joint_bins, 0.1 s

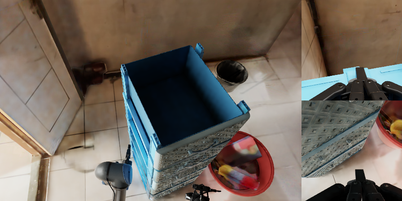R joints -1 -53 -79 -140 62 87, 258 -239 575, 47 -4 -88, 0 -100 4, 0. L joints -86 -135 -132 95 92 -86, 577 240 232, 98 10 15, -14 -9 99, 0. Camera 3 4 1845, 54 8 -84, 19 -98 3

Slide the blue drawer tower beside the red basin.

128 128 128 128 128 128 0 128 128 130 125 127 128 0
